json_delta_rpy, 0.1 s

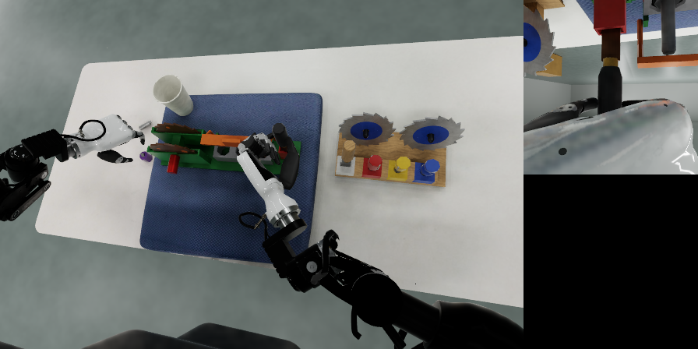R 438 -28 192, 88 -18 -43, 20 98 0, 23, tips -36 123 221, -31 163 205, -40 120 159, -60 125 150, -80 130 142. L 427 385 52, -12 -22 -97, 88 -47 0, 45, tips 36 112 226, 30 174 207, 41 123 159, 61 128 151, 82 135 145. Camera 228 -136 745, 22 23 -95, 14 -97 -20

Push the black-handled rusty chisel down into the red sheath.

{"right": {"position": {"x": 0.6, "y": 0.1, "z": 0.6}, "rotation": {"roll": 0.0, "pitch": -0.1, "yaw": 0.0}, "grip": 0.00}, "left": {"grip": 0.46}}
